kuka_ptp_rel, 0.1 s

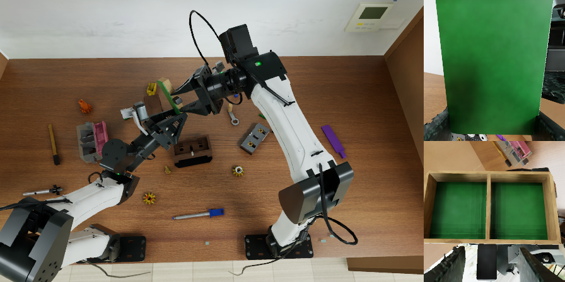R joints 21 100 106 -64 -55 69, 316 25 344, -1 87 -49, -50 -43 -75, 42. L joints -25 77 22 68 24 -47, 315 36 282, 65 -73 21, -65 -39 65, 58. Camera -46 -36 878, 43 -2 -90, -2 -100 2

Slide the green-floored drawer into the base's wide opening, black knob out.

R: PTP_REL {A1 0.00, A2 0.03, A3 0.00, A4 0.06, A5 -0.03, A6 0.00}
R: GRIP(40.6)
L: GRIP(18.5)
